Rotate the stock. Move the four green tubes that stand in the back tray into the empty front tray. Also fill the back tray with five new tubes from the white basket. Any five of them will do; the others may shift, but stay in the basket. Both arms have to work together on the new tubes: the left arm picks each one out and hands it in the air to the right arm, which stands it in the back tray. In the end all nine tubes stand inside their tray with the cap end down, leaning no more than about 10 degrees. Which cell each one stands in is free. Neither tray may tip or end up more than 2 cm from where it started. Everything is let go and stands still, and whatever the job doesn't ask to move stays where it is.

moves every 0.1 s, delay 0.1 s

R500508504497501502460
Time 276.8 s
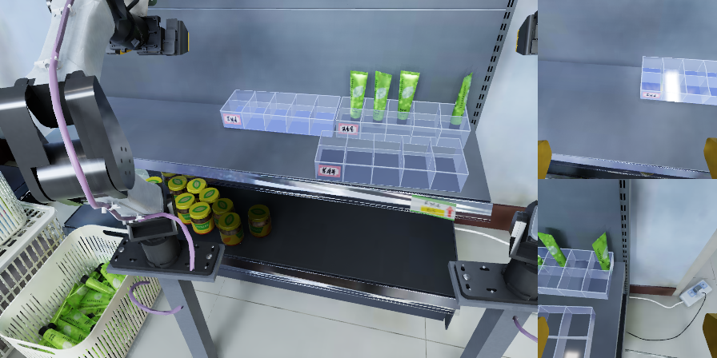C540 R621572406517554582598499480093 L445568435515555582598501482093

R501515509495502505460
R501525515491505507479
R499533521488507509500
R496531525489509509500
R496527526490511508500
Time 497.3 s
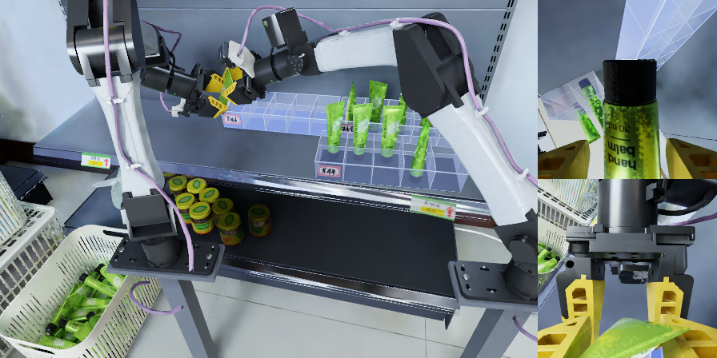C540 R471602449411536527506451587038 L472614455585549520508451587044

L498498500
L496497499
L489493498
L483489497
R506487502502502502490 L476485495
R511474504503503503490 L470481496
R522470510502506503490 L469483494
R534466516501509503490 L471487492
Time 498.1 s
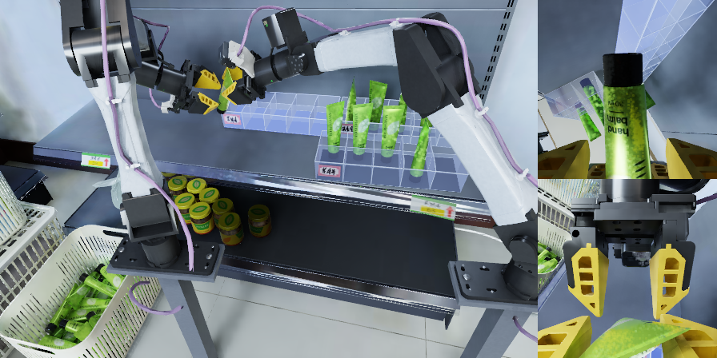C540 R471602449411536527506451587038 L464609455584550522508448585044

R538464519501510503490 L478493492497502498500
R544459522501512503490 L480498492496502498500
R545459521500513503490 L480499493496502498500
R547464519498514502490 L478498494496502498500
R539471514498512502490 L482498495497501498500
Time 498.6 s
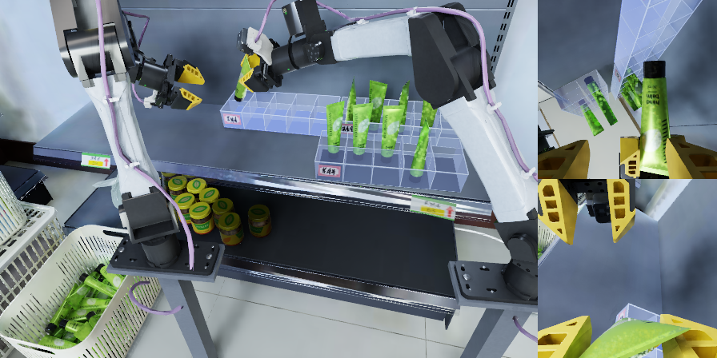C540 R483598457413535534514451586038 L457606454584550522509448585044

R542476514497513501490 L484500494496501498500
R545478514496514501490 L486500493496501498500
R550477516496515501490 L484500495496501498500
R543475513497513501490 L486501496496501498500
R544474512497514501490 L489501496496501498500
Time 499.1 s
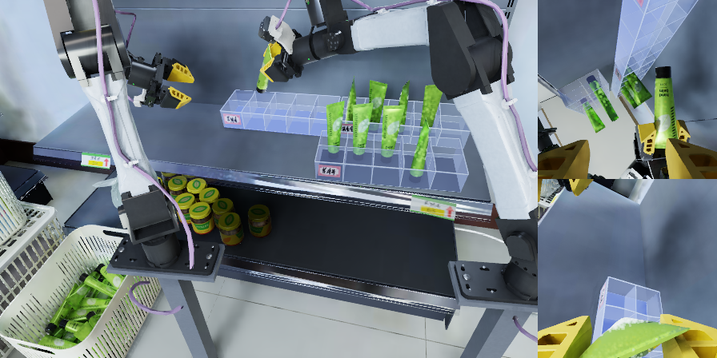C540 R498595465418537544526455586038 L451604453584549522509447584044

R546475510497514501490 L492502495495501498500
R551477509496515501490 L493502496495500498500
R544477508497514501490 L493503497495500499500
R546477508497515501490 L494503497495500499500
R547478506497515501490 L494503498496500499500
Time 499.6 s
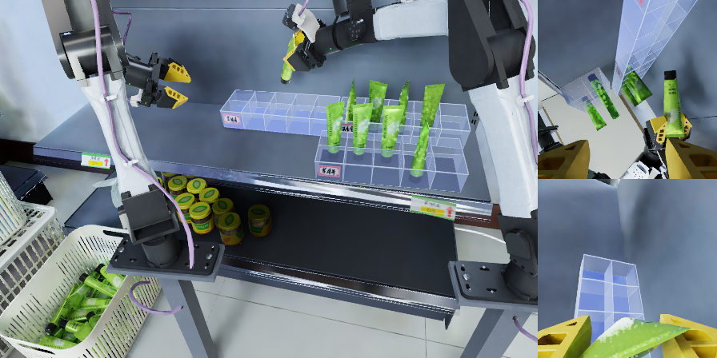C540 R511592470424538552537459583038 L450604453584549522509447584044

R552479505496515501490 L494504498496500499500
R545479504497514501490 L494504498496500499500
R547479503497514501490 L495504497496500499500
R548480501497515501490 L498502497497500499500
R552481500496516501490 L500500498
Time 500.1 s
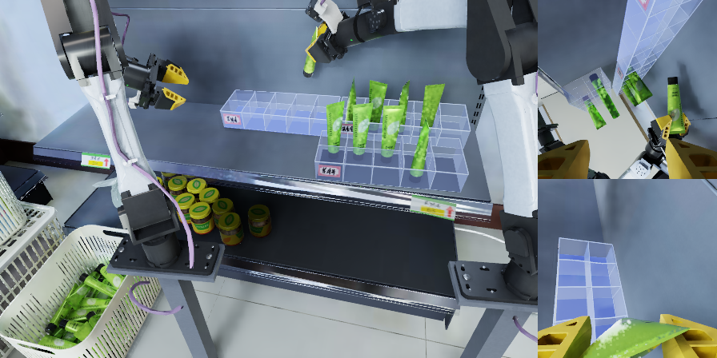C540 R524591474430540559546462581038 L448605453585549520509449586044

R545481500497514501490
R547481498497515501490
R548483496497515501490
R553485494496516501490
R545484495497514501490
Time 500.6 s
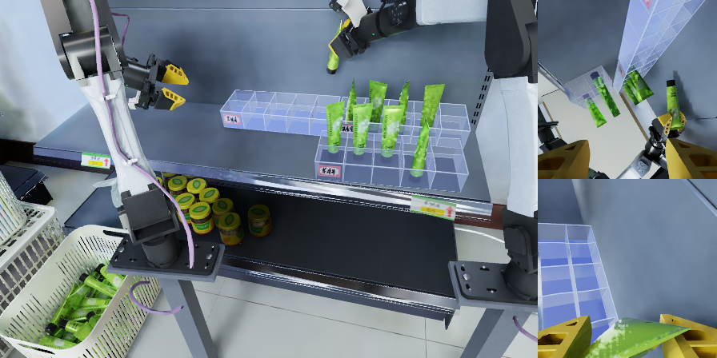C540 R539590475438543566556467575038 L448605452585549520509450586044

R546484494497515501490
R547486491496515501490
R552488489495517502490
R545487490497515501490
R546487489497515501490
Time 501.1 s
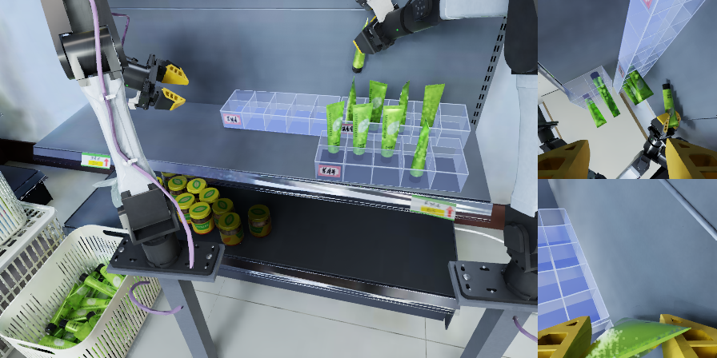C540 R555589476447546571567471569038 L448605452585549520509450586044

R547487488497516501490
R555489486497518501490
R547488487498516501490
R547487486498516501490
R548486485498517501490
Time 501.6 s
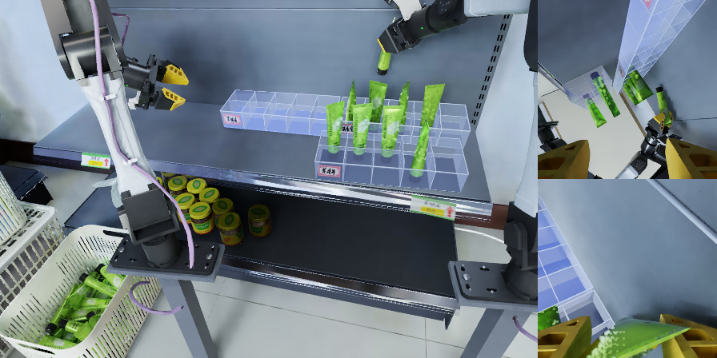C540 R569590473455549575576477561038 L448605452585549520509450586044

R555487483498518501490
R546487484499516500490
R545489482499516500490
R545492480498517501490
R550493477497518501490
